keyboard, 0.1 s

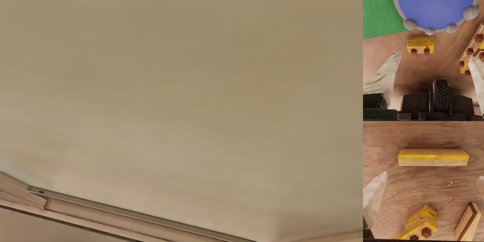R -166 875 460, 16 99 -4, -32 1 -95, 100. L 39 817 331, 5 94 34, -99 0 15, 71. Camera 952, 0 89 46, 100 0 0

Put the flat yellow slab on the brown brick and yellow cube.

R> f4 L> r1
